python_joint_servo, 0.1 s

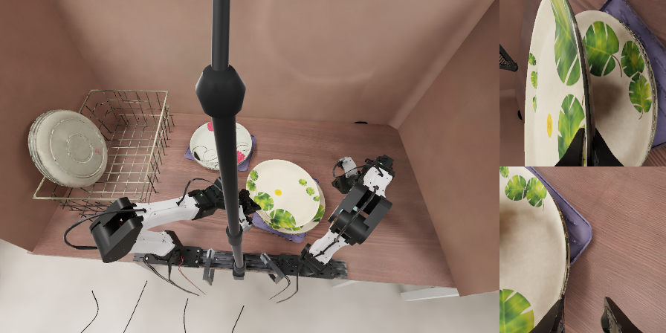R joints -36 96 68 -53 -32 -61, 317 -371 120, 41 34 -84, 46 -88 -12, 21. L joints -49 71 31 2 27 95, 171 -54 139, 14 -82 -55, -33 48 -81, 4. Camera -180 -30 964, 54 2 -84, 8 -100 2
right.servo_j([-0.630, 1.682, 1.187, -0.918, -0.555, -1.062])
right.gripper.move(0.021)
left.servo_j([-0.854, 1.246, 0.542, 0.036, 0.474, 1.663])
left.gripper.move(0.004)

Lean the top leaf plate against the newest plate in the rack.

right.gripper.move(0.020)
left.servo_j([-0.857, 1.248, 0.544, 0.042, 0.466, 1.661])
left.gripper.move(0.000)
